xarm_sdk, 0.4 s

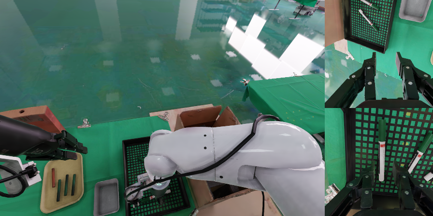R 341 -108 75, 0 -1 -100, 99 13 0, 30. L 446 129 332, 13 -42 -90, -17 88 -44, 33. Camera 221 -57 778, 63 -18 -75, -19 -98 7
right.set_servo_cartesian([341.2, -107.6, 75.0, 180.0, 0.3, 97.2])
right.set_gripper_position(267)
left.set_servo_cartesian([446.1, 129.4, 331.7, -153.9, 2.2, -168.1])
left.set_gripper_position(294)

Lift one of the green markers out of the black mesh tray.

right.set_servo_cartesian([341.4, -107.7, 74.8, 180.0, 0.3, 97.2])
left.set_servo_cartesian([431.1, 136.8, 296.0, -162.7, 4.7, -184.0])
left.set_gripper_position(282)
